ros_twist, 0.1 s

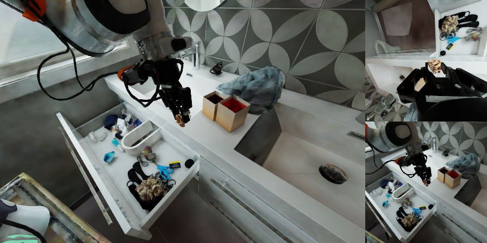R 441 -306 85, -16 -36 -92, 35 85 -39, 42. Camera 183 -460 365, 61 36 -70, 45 -89 -7

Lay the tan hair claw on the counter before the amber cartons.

twist: {linear: {x: 0.069, y: -0.091, z: -0.056}, angular: {x: -0.06, y: 0.03, z: 0.18}}
gripper: {position: 0.001}
